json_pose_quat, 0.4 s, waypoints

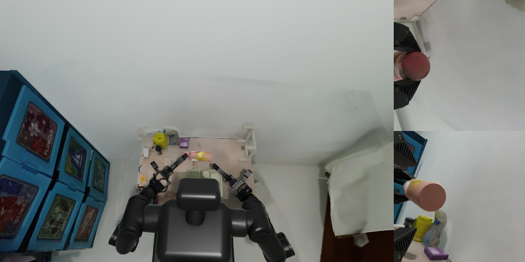R 359 -101 200, 65 75 10, 29 -13 -95, 94. L 401 65 217, 68 -72 14, -26 -5 97, 43. Camera -82 7 1464, 47 0 -88, 3 -100 2
{"right": {"position": [0.359, -0.101, 0.200], "rotation": [0.646, -0.659, 0.133, -0.362], "gripper": 0.094}, "left": {"position": [0.401, 0.065, 0.217], "rotation": [0.668, 0.632, 0.171, 0.354], "gripper": 0.043}}

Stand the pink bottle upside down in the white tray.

{"right": {"position": [0.362, -0.105, 0.208], "rotation": [0.681, -0.616, 0.179, -0.353]}, "left": {"position": [0.400, 0.064, 0.220], "rotation": [0.683, 0.613, 0.186, 0.351], "gripper": 0.000}}
